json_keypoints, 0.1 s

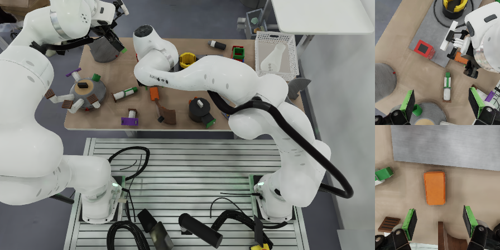R 448 168 80, 1 0 -100, 21 -98 0, 71. L 504 287 302, 23 -29 -93, -83 -55 -3, 82. Camera -192 25 1009, 43 -2 -91, 0 -100 2
{"right": {"points": [447.0, 168.0, 200.0, 438.7, 212.1, 79.8, 457.5, 123.3, 80.2]}, "left": {"points": [476.8, 322.1, 413.2, 461.5, 259.0, 300.2, 546.2, 315.5, 303.1]}}

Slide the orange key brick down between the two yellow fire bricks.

{"right": {"points": [453.4, 178.2, 182.8, 445.3, 221.2, 62.3, 461.7, 132.5, 63.4]}, "left": {"points": [476.9, 322.2, 413.2, 461.6, 259.1, 300.2, 546.3, 315.5, 303.1]}}
